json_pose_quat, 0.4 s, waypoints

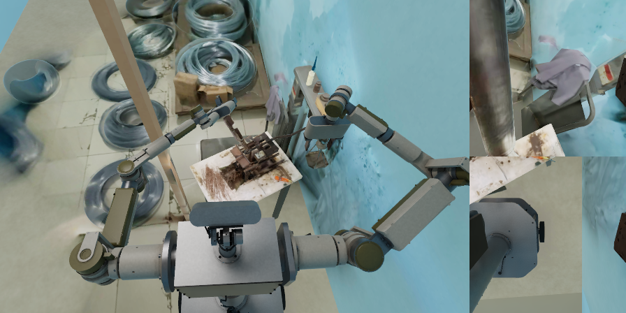R 429 -380 502, 2 0 -100, -1 -100 0, 84. L 822 -25 361, 83 -34 -44, -6 -83 55, 84. Camera -177 -5 1393, 54 -3 -84, -5 -100 0
{"right": {"position": [0.429, -0.380, 0.502], "rotation": [0.000, 1.000, -0.007, 0.010], "gripper": 0.084}, "left": {"position": [0.822, -0.025, 0.361], "rotation": [0.267, 0.840, 0.113, 0.460], "gripper": 0.084}}

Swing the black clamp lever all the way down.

{"left": {"position": [0.768, -0.064, 0.399], "rotation": [0.242, 0.854, -0.033, 0.459]}}
